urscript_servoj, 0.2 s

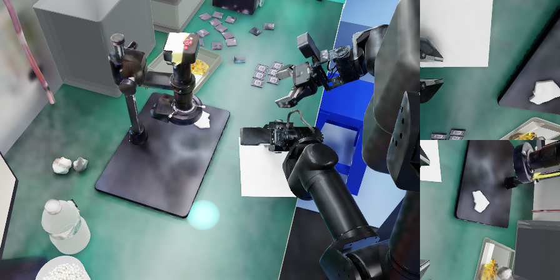R joints 57 -8 -2 -144 -4 30 4, 259 -217 126, 81 14 -56, 16 -99 -1, 107. L joints 6 15 -54 -105 82 11 45, 246 -130 34, 38 -55 -74, 20 -74 64, 23. Camera 221 593 889, 17 -60 -78, -96 -28 1
servoj([0.9941, -0.1481, -0.0294, -2.5175, -0.0727, 0.5211, 0.0727]) # right
rq_move(0) # right
servoj([0.1054, 0.2635, -0.9444, -1.8276, 1.4356, 0.1872, 0.7888]) # left
rq_move(200) # left

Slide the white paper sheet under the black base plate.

servoj([0.1109, 0.2775, -0.9422, -1.8710, 1.4403, 0.1966, 0.8514]) # left
rq_move(198) # left
